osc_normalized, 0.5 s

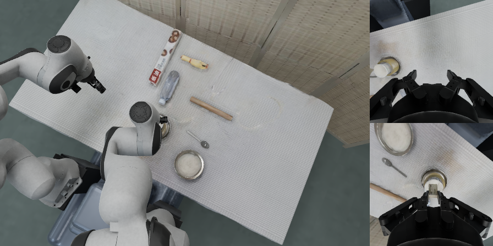R 378 -32 159, 13 6 -99, -52 86 -2, 23. L 400 257 212, 0 0 -100, 22 98 0, 85. Camera 199 -273 1271, 21 11 -97, 46 -89 0

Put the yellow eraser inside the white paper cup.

[-0.002, 0.000, -0.005, 0.000, 0.000, 0.000, 1.00, 0.000, 0.000, 0.000, 0.000, 0.000, 0.000, -1.00]
